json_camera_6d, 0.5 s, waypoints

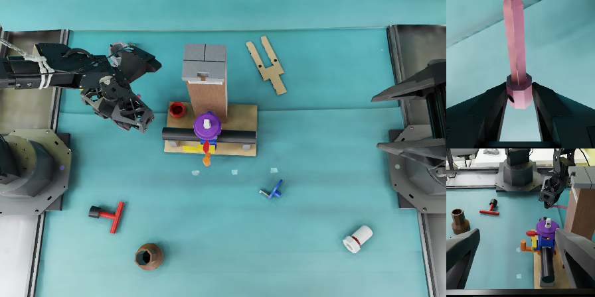R 219 -37 459, -98 5 19, 1 -96 28, 61. L -229 -59 783, -7 36 93, 89 44 -11, 18. Camera 784, -2 -26 -96
{"right": {"position": [0.219, -0.037, 0.459], "rotation": [-0.193, -0.272, -0.943, 0.006, -0.961, 0.276], "gripper": 0.061}, "left": {"position": [-0.229, -0.059, 0.783], "rotation": [0.449, -0.820, 0.355, 0.890, 0.443, -0.105], "gripper": 0.018}}

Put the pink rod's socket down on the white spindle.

{"right": {"position": [0.219, -0.037, 0.459], "rotation": [-0.193, -0.270, -0.943, 0.005, -0.962, 0.274], "gripper": 0.060}, "left": {"position": [-0.134, -0.062, 0.707], "rotation": [0.459, -0.815, -0.355, 0.830, 0.536, -0.157], "gripper": 0.000}}
